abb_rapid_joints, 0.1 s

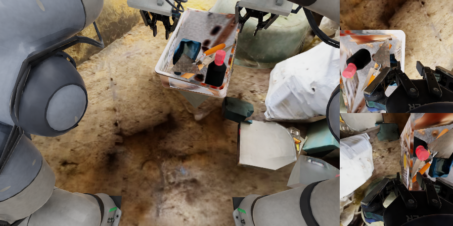R joints 7 5 -2 -102 0 108 24, 590 -260 266, 2 0 -100, 33 94 1, 46. L joints -16 19 -8 -83 3 99 -5, 593 56 253, -6 2 -100, 33 94 0, 45. Camera 2 3 769, 45 3 -89, 1 -100 -3
T_ROB_R: MoveAbsJ [6.6,4.6,-2.2,-102.1,-0.1,108.3,23.9], vmax, fine, tool0;
T_ROB_R: g_MoveTo 46.2;
T_ROB_L: MoveAbsJ [-16.3,19.2,-8.1,-83.1,2.6,99.0,-4.9], vmax, fine, tool0;
T_ROB_L: g_MoveTo 45.5;

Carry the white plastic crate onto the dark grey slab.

T_ROB_R: MoveAbsJ [6.3,4.4,-2.3,-103.0,0.0,108.0,21.9], vmax, fine, tool0;
T_ROB_R: g_MoveTo 46.0;
T_ROB_L: MoveAbsJ [-16.2,19.1,-8.2,-83.7,2.4,99.3,-4.0], vmax, fine, tool0;
T_ROB_L: g_MoveTo 46.0;
